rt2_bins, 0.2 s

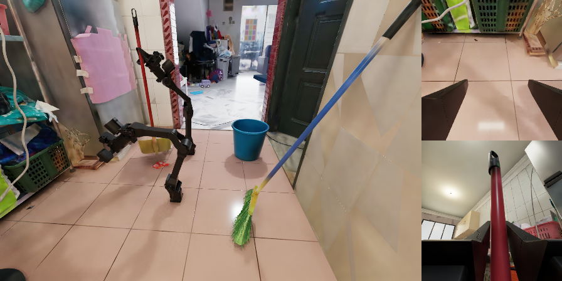R 211 -57 779, 38 51 77, 80 -60 0, 16. L 350 248 289, 77 0 -64, -1 -100 -1, 85. Camera -251 963 782, 6 -88 -47, -100 -7 0

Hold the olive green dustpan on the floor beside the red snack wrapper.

0 105 151 127 127 127 152 255 128 128 128 128 128 128 3
